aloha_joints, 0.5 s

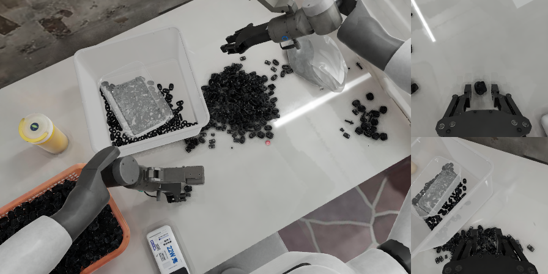R joints 80 60 -92 -77 83 36 26, 564 -264 189, 47 55 -69, 54 -80 -26, 28. L joints -77 29 113 -86 -34 9 -47, 319 -4 25, -25 -46 -85, -88 48 0, 31. Camera 163 24 1016, 25 -14 -96, -49 -87 0
[-1.336, 0.509, 1.971, -1.503, -0.595, 0.154, -0.822, 0.43, 1.397, 1.046, -1.604, -1.337, 1.445, 0.620, 0.448, 0.38]

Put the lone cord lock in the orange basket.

[-1.322, 0.501, 1.977, -1.486, -0.589, 0.143, -0.815, 0.44, 1.397, 1.046, -1.604, -1.337, 1.445, 0.620, 0.448, 0.38]
